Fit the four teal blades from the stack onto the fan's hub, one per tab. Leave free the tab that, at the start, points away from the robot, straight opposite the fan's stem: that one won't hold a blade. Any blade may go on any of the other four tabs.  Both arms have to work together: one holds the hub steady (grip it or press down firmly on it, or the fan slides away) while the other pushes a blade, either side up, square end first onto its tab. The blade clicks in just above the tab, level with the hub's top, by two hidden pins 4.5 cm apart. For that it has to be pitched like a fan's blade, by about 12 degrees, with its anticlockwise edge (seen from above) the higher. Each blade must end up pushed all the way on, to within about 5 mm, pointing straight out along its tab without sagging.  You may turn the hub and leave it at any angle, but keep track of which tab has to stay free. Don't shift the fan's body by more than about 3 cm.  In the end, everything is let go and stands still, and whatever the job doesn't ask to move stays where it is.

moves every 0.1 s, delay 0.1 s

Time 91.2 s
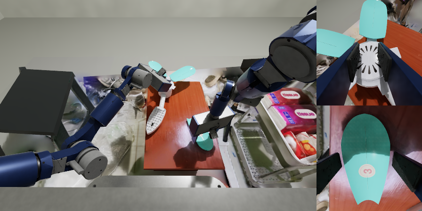C551 R551657331500600501405501469086e543520290 L512634403549563560570513430028e447597291 E500550

L499502499
L500502499
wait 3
L499502500
L499502500
hold
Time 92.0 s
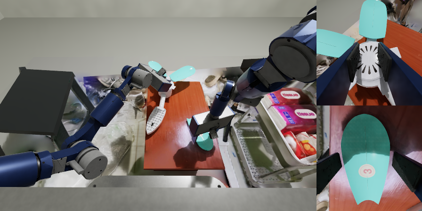C551 R551657331500600501405501469086e543520290 L512634404549563560570513430028e447597291 E500550

hold
L499502499
L499502499
R500501500501500501500 L499502499
hold
L500502499
L500502499
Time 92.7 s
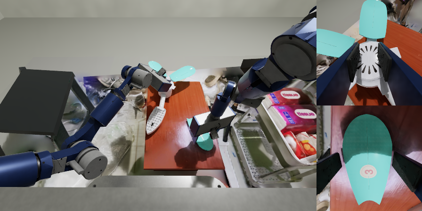C551 R551657331500600501405501469086e544520290 L512634403549563560570513430028e447597291 E500550

L499502499
L499502499
L500502499
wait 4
L499502499
L499502499
L500502499
R499500500
R498499500499499500500 L499502499
L499502499
L500502499
hold
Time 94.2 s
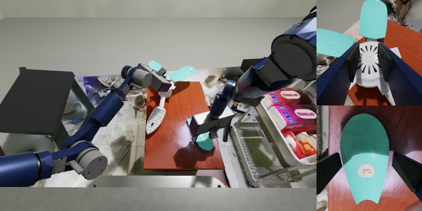C551 R550657331499600501405500468086e544520290 L512634403549563560570513430028e447597291 E500550

L499502499
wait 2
L499502499
hold
L500502499
L500502499
L499502500
L499502500
hold
L500502499
L500502499
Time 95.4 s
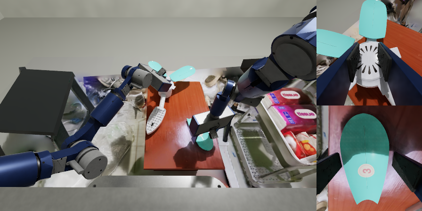C551 R551657331499600501405500469086e544520290 L512634404549563560570513430028e447597291 E500550

hold
R501501500501501499500 L499502499
L499502499
L499502499
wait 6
L500502499
hold
hold
hold
L499502499
L499502499
R500500500500500500485 L500502499
R500500500500500500485
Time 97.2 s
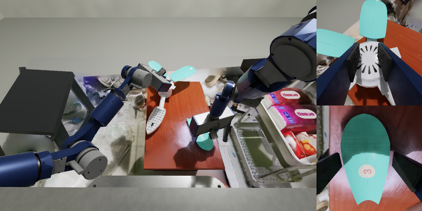C551 R551657331500600501405501469081e544520290 L512634403549563560570513430028e447597291 E500550

R500500500500500500494
L499502499
hold
hold
R500500500500500500507
hold
hold
L499502499
L499502499
L500502499
hold
hold
L499502499
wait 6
R500498500 L500502500497500497500
